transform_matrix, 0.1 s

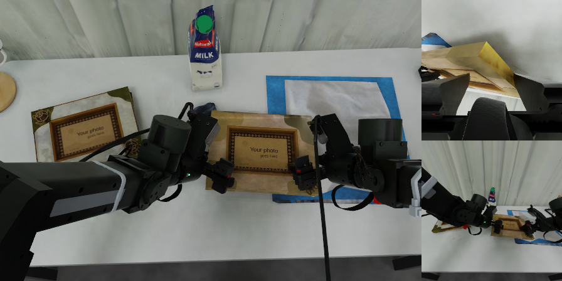R 418 -179 57, 42 44 -79, -38 88 29, 67. L 417 2 62, 42 -55 -73, 53 80 -30, 67. Camera 152 -5 702, 44 3 -90, 3 -100 -2
right matrix: -0.824 -0.377 0.422 0.418 -0.175 0.879 0.444 -0.179 -0.539 0.292 -0.790 0.057; gripper: 0.067
left matrix: -0.741 0.526 0.417 0.417 0.256 0.796 -0.548 0.002 -0.620 -0.299 -0.725 0.062; gripper: 0.067

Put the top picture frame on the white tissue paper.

right matrix: -0.797 -0.477 0.371 0.422 -0.204 0.790 0.578 -0.180 -0.569 0.385 -0.727 0.069; gripper: 0.065
left matrix: -0.668 0.679 0.306 0.410 0.320 0.633 -0.705 -0.063 -0.672 -0.373 -0.640 0.078; gripper: 0.065
